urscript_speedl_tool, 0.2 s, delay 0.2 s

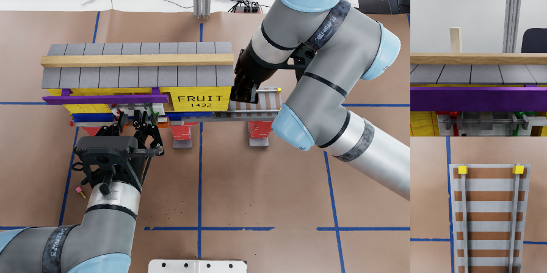R 78 566 320, -26 97 -1, 2 0 -100, 21. L -143 500 225, -2 37 93, 100 0 2, 44. Camera 806, 1 94 35, 100 -1 0

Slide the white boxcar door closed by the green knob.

speedl(in_tool([0.000, 0.000, 0.000, 0.00, 0.00, 0.00]), a=5) # right
rq_move(255) # right
speedl(in_tool([-0.001, 0.001, -0.001, 0.00, 0.00, 0.00]), a=5) # left
rq_move(128) # left
